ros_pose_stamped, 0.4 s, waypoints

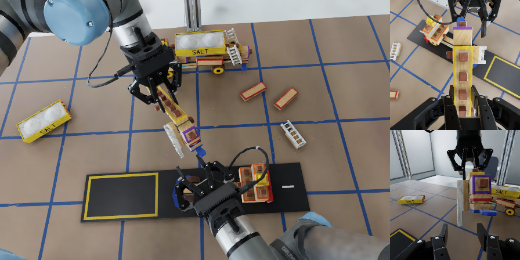R 361 15 216, 83 47 -30, 50 -87 1, 52. L 510 62 258, -40 -25 -88, -51 86 -1, 32. Camera 197 -27 807, 40 4 -92, -3 -100 -6
right_pose: {position: {x: 0.3608, y: 0.0145, z: 0.2165}, orientation: {x: -0.779, y: -0.211, z: -0.571, w: 0.150}}
right_gripper: {position: 0.0518}
left_pose: {position: {x: 0.5098, y: 0.0624, z: 0.2578}, orientation: {x: 0.257, y: -0.935, z: 0.070, w: 0.234}}
left_gripper: {position: 0.0316}

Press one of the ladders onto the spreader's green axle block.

right_pose: {position: {x: 0.3548, y: 0.0126, z: 0.2180}, orientation: {x: -0.779, y: -0.211, z: -0.571, w: 0.150}}
right_gripper: {position: 0.0539}
left_pose: {position: {x: 0.5095, y: 0.0627, z: 0.2577}, orientation: {x: 0.257, y: -0.935, z: 0.069, w: 0.234}}
left_gripper: {position: 0.0002}
